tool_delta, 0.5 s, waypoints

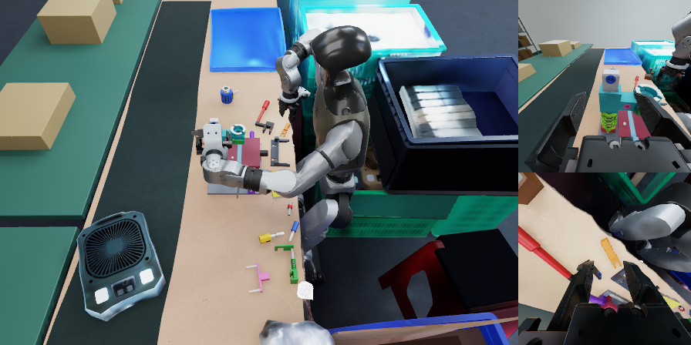R 105 888 954, -1 100 -1, 63 0 -77, 41. L -131 740 728, -10 19 98, 100 3 9, 70. Camera 948, 0 79 61, 100 0 0

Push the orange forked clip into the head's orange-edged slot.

R505503503498502501499 L500500500500500500501
